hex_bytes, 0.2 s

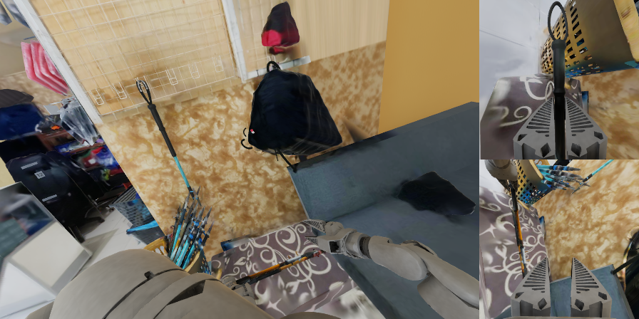R 155 610 482, -44 48 76, 14 -80 59, 59. L -302 848 425, -43 75 50, -14 -60 79, 24. Base. Head 35 27. Camera 1152, -10 38 92, 97 26 0

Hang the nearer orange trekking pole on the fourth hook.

8008008008008008007FAAB4AB75F86068B87B4FFF800800800800800
